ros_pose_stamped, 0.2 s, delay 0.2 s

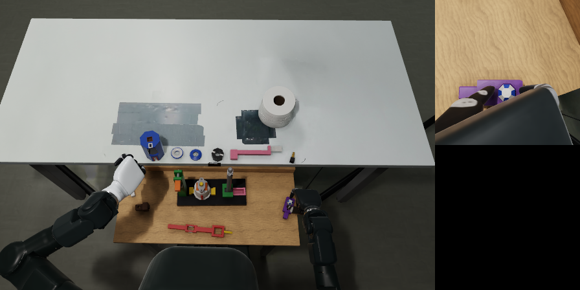R 434 -289 -39, 15 47 -87, 95 -31 0, 29, tips -17 89 194, -10 133 186, -19 101 133, -40 110 125, -61 122 120. L 438 263 177, 26 23 -94, 67 -75 0, 26, tips 61 96 162, 53 155 157, 50 112 118, 72 114 107, 94 120 97. Camera 77 -37 1145, 44 2 -90, 5 -100 0
right_pose: {position: {x: 0.4335, y: -0.2894, z: -0.0393}, orientation: {x: -0.781, y: -0.570, z: -0.205, w: 0.150}}
right_gripper: {position: 0.0294}
right_thumb: {thumb_x: -0.0169, thumb_y: 0.0886, thumb_z: 0.1939}
right_index: {index_x: -0.0098, index_y: 0.1333, index_z: 0.1865}
right_middle: {middle_x: -0.0186, middle_y: 0.1006, middle_z: 0.1334}
right_ring: {ring_x: -0.0400, ring_y: 0.1098, ring_z: 0.1254}
right_little: {little_x: -0.0608, little_y: 0.1222, little_z: 0.1201}
left_pose: {position: {x: 0.4383, y: 0.2633, z: 0.1773}, orientation: {x: -0.920, y: -0.351, z: -0.163, w: 0.062}}
left_gripper: {position: 0.0256}
left_thumb: {thumb_x: 0.0611, thumb_y: 0.0956, thumb_z: 0.1620}
left_index: {index_x: 0.0526, index_y: 0.1555, index_z: 0.1569}
left_middle: {middle_x: 0.0503, middle_y: 0.1120, middle_z: 0.1179}
left_ring: {ring_x: 0.0718, ring_y: 0.1141, ring_z: 0.1070}
left_little: {little_x: 0.0941, little_y: 0.1196, little_z: 0.0967}

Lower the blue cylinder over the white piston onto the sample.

right_pose: {position: {x: 0.4314, y: -0.2900, z: -0.0145}, orientation: {x: -0.769, y: -0.595, z: -0.197, w: 0.129}}
right_gripper: {position: 0.0404}
right_thumb: {thumb_x: -0.0168, thumb_y: 0.0875, thumb_z: 0.1942}
right_index: {index_x: -0.0098, index_y: 0.1340, index_z: 0.1867}
left_pose: {position: {x: 0.4709, y: 0.2561, z: 0.1766}, orientation: {x: -0.919, y: -0.382, z: -0.092, w: 0.028}}
left_gripper: {position: 0.0666}
left_thumb: {thumb_x: 0.0618, thumb_y: 0.0860, thumb_z: 0.1612}
left_index: {index_x: 0.0537, index_y: 0.1618, index_z: 0.1573}
left_middle: {middle_x: 0.0503, middle_y: 0.1120, middle_z: 0.1178}
left_ring: {ring_x: 0.0717, ring_y: 0.1141, ring_z: 0.1069}
